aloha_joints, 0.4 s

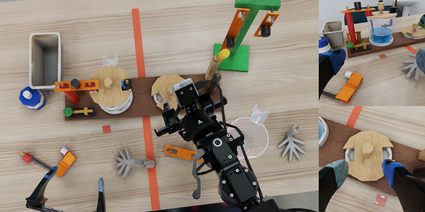R joints -2 10 -18 84 8 0 -27, 327 -86 76, 73 23 -64, 30 -95 0, 42. L joints 26 -13 0 58 10 -15 -67, 184 154 94, 92 -39 6, -38 -92 -6, 93. Camera 132 -15 817, 24 -4 -97, -15 -99 0
[0.462, -0.228, -0.008, 1.008, 0.174, -0.261, -1.177, 1.00, -0.031, 0.176, -0.311, 1.461, 0.147, 0.001, -0.474, 0.46]

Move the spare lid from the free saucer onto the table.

[0.462, -0.228, -0.008, 1.008, 0.174, -0.261, -1.177, 1.00, -0.024, 0.190, -0.321, 1.459, 0.156, -0.009, -0.473, 0.48]
